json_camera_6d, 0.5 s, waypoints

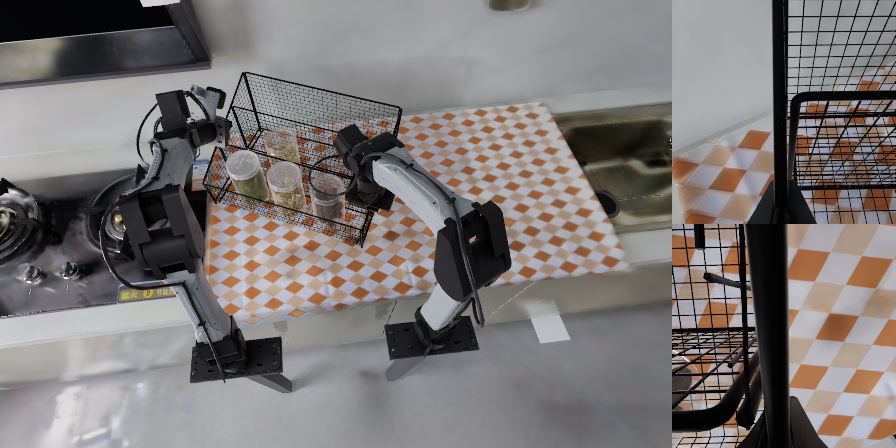R 86 -45 869, 11 30 95, 94 28 -20, 5. L -285 -261 948, 31 -42 85, 94 27 -21, 4. Camera 891, -2 -48 -88
{"right": {"position": [0.086, -0.045, 0.869], "rotation": [0.329, -0.909, 0.256, 0.938, 0.285, -0.196], "gripper": 0.005}, "left": {"position": [-0.285, -0.261, 0.948], "rotation": [0.144, -0.866, -0.479, 0.939, 0.272, -0.210], "gripper": 0.004}}

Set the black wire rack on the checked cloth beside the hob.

{"right": {"position": [0.080, -0.193, 0.928], "rotation": [-0.015, -0.982, 0.187, 1.000, -0.018, -0.019], "gripper": 0.000}, "left": {"position": [-0.342, -0.294, 0.915], "rotation": [-0.013, -0.840, -0.542, 0.999, 0.017, -0.050], "gripper": 0.000}}
